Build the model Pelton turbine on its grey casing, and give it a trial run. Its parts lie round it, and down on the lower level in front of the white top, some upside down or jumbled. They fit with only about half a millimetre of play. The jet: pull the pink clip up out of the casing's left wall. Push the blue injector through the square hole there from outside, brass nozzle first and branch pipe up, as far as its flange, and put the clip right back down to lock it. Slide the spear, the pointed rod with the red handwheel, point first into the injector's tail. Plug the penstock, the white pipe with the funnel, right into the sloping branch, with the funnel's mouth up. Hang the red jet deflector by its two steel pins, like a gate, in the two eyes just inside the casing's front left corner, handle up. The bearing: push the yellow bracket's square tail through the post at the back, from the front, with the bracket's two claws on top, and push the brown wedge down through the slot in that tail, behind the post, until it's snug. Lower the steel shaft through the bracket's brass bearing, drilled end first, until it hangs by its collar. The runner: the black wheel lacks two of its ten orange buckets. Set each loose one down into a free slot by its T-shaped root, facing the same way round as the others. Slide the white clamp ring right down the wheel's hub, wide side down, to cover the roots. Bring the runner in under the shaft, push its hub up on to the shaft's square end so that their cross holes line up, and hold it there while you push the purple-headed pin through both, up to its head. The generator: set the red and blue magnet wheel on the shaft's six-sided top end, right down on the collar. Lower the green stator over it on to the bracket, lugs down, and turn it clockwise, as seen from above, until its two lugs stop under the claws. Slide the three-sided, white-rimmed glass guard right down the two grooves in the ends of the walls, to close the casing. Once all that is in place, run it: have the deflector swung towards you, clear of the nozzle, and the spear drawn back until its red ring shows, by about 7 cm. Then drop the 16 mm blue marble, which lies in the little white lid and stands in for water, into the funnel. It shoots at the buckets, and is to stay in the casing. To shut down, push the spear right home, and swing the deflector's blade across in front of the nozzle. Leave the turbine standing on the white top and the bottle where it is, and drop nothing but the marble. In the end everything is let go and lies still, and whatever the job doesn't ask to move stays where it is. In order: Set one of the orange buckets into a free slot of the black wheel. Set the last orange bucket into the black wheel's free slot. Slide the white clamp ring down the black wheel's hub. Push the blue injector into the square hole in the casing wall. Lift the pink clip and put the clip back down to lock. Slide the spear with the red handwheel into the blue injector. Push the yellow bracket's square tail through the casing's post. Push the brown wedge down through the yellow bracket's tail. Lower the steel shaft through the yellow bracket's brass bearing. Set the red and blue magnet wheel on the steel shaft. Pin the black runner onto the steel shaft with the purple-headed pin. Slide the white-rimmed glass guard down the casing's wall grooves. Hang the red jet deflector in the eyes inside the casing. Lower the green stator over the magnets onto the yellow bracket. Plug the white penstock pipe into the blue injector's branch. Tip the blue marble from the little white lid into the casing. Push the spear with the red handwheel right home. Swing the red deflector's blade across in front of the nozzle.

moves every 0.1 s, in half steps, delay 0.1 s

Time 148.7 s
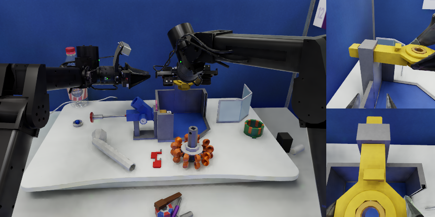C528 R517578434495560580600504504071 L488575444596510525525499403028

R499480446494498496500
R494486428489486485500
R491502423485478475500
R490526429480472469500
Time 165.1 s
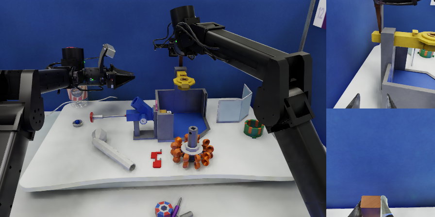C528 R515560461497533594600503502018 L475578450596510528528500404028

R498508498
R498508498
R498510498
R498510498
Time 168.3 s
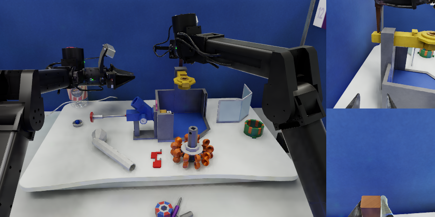C528 R516560461498524597600507500018 L475578450596510528528500404028

R492572496479494491490
R492572496479494491490
R492572496479494491490
R492572496479494491490
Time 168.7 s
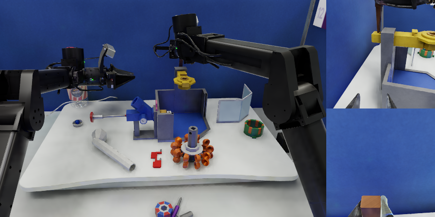C528 R516560461498524597600507500018 L475578450596510528528500404028

R492572496479496491490
R492572496479494491490
R492572496479496491490
R492568496481496491490
R494526504481496491490
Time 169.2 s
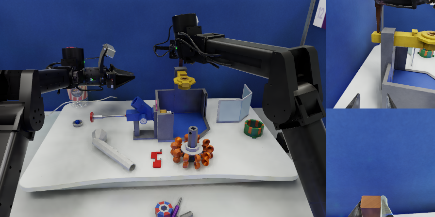C528 R516560461498524597600507500018 L475578450596510528528500404028

R497486514483496491490
R496488502484496493490
R497488490492498498490
R496488492
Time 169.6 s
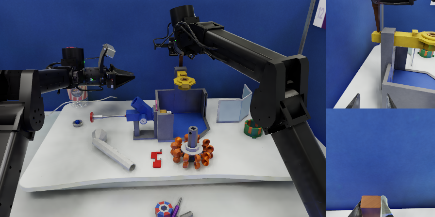C528 R516559462498534594600502502018 L475578450596510528528500404028

R494492496
R496498498
R498496498
hold
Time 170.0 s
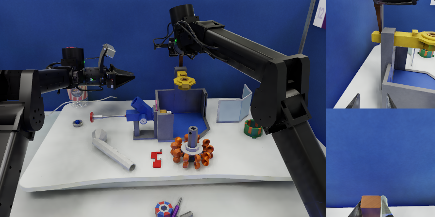C528 R516560461498535594600502502018 L475578450596510528528500404028

R498496500
R498496500
R498496500
hold
R498496500
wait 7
R500502500
R500504500
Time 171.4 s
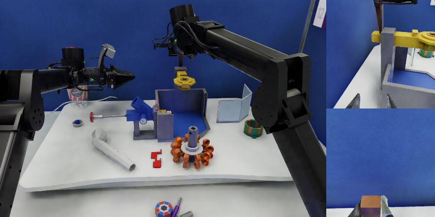C528 R515559461497534594600503502018 L475578450596510528528500404028

R500504500
R500506498
R500506496
R502508496
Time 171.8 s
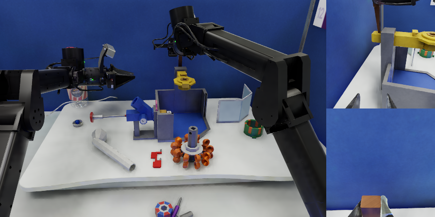C528 R515560462497533594600504502018 L475578450596510528528500404028

R500510496
R500510496
R500512496
R502512496
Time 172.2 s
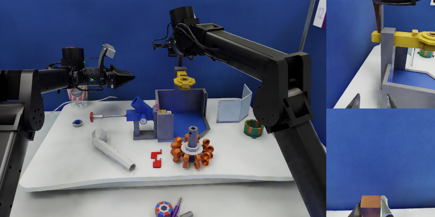C528 R515560462497532595600504502018 L475578450596510528528500404028

R500514496
R500516496
R500520496
R500524496
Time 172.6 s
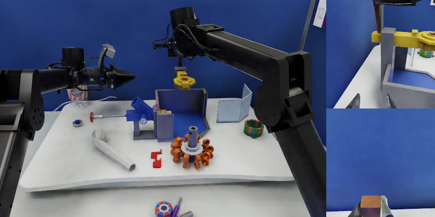C528 R515560462497532595600504502018 L475578450596510528528500404028

R500528496
R500532496494500496490
R500538494494500496490
R498544494492498496490
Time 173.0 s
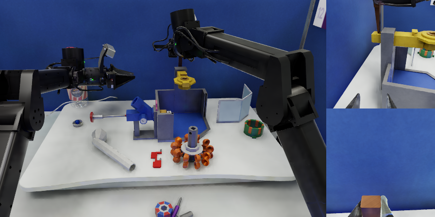C528 R515560461498529596600505501018 L475578450596510528528500404028

R500550496490498493490
R498548496488498493490
R498554496486498493490
R498560494484498493490
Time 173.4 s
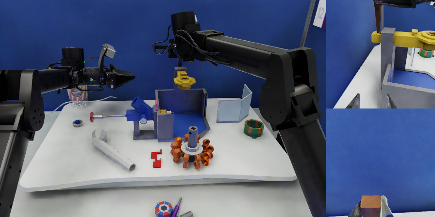C528 R516560461498527596600506501018 L475578450596510528528500404028

R498566494485496491490
R498568494485496491490
R498572494481496491490
R498578496479496489490
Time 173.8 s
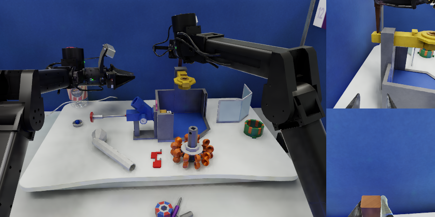C528 R516560461498525597600508501018 L475578450596510528528500404028

R496584494477496487490
R496584494477496487490
R496590494475496486490
R496594492473496486490
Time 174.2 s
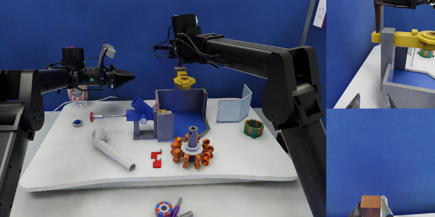C528 R516560461498524597600508501018 L475578450596510528528500404028

R496596492473496486490
R496596492473496486490
R500500500500500500490
hold
R500512500
R500514500
R500514500
R498512500485498491490
R496510498475496486490
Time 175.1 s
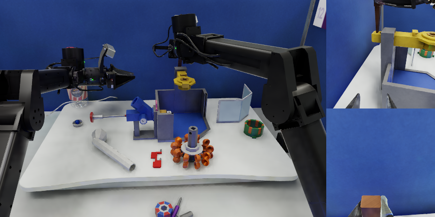C528 R515559462498525597600507500018 L475578450596510528528500404028

R498510494479496489490
R502510494488498493490
R502508498
R502496500
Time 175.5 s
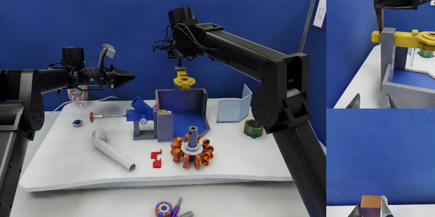C528 R515562461497536593600502502018 L475578450596510528528500404028

R502484500
R502484500
R502484500
R502486500
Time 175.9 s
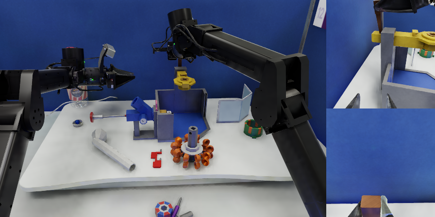C528 R515563461497536593600501502018 L475578450596510528528500404028

R502488500
R502490500
R502492500
R500494500
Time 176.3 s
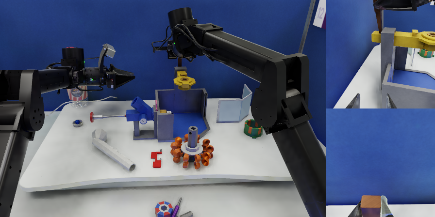C528 R515562461497535593600502502018 L475578450596510528528500404028

R500498500
hold
R500504500
R500504500
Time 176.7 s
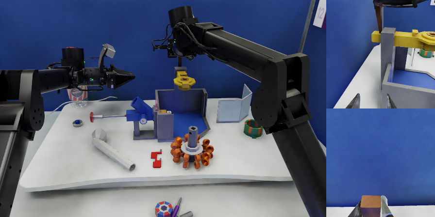C528 R515561461497535594600502502018 L475578450596510528528500404028

R500504500
R502504500
R500504500
R500504500
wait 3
R500498498
R500494498502500502490
R502488500
R502480502
R500484500
